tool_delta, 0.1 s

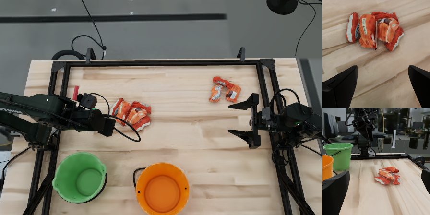R 234 835 314, -100 -1 9, 9 -3 100, 80. L -202 852 317, 36 87 34, 89 -21 -40, 55. Camera 1040, 0 92 39, 100 0 0

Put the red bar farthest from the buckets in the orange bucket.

L504491532499508496501
